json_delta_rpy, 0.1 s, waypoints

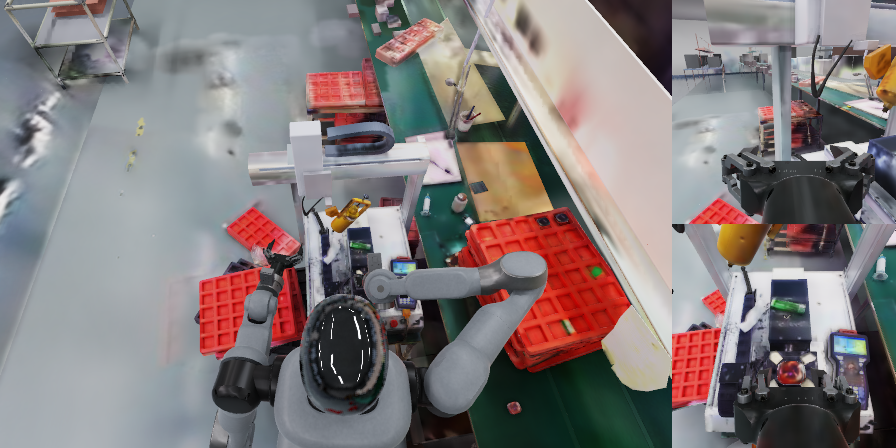R 409 -71 183, 50 7 -87, 13 -99 0, 56. L 541 215 180, 95 -16 -26, -16 -99 0, 102. Camera -153 1 1407, 53 3 -85, 4 -100 -1

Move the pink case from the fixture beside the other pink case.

{"right": {"position": {"x": 0.0, "y": 0.0, "z": -10.0}, "rotation": {"roll": 0.0, "pitch": 0.5, "yaw": 0.2}, "grip": 0.51}}
